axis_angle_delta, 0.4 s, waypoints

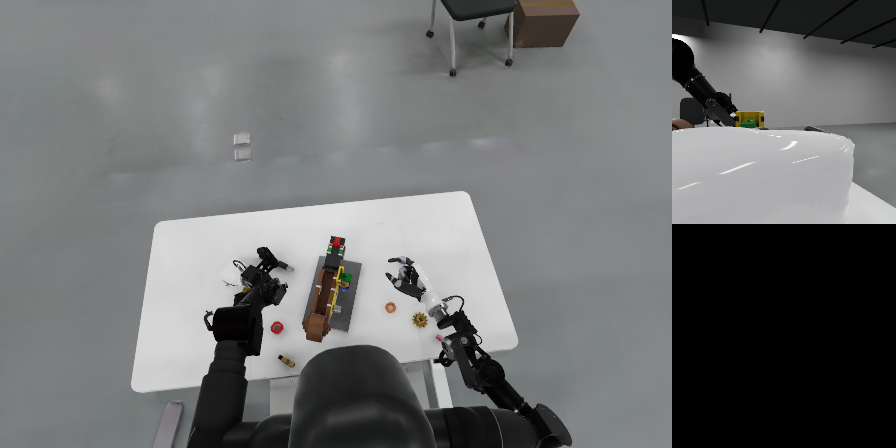R 404 -158 266, 32 91 27, 94 -34 1, 32, tips -58 132 185, -66 181 196, -55 135 143, -77 133 138, -98 136 136. L 525 308 14, 14 -2 -99, 75 65 9, 12, tips 23 138 190, 29 171 200, 30 137 150, 52 135 148, 72 138 148. Camera 2 -7 1229, 50 -1 -87, -6 -100 -2

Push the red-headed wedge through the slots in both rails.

right rotation: -0.90 0.44 0.01 0.1; gripper: 3.7; thumb: 0.0 0.1 0.0; index: 0.0 0.0 0.0
left position: -1.5 1.1 5.9; rotation: -0.35 0.25 -0.90 15.1; gripper: 0.0
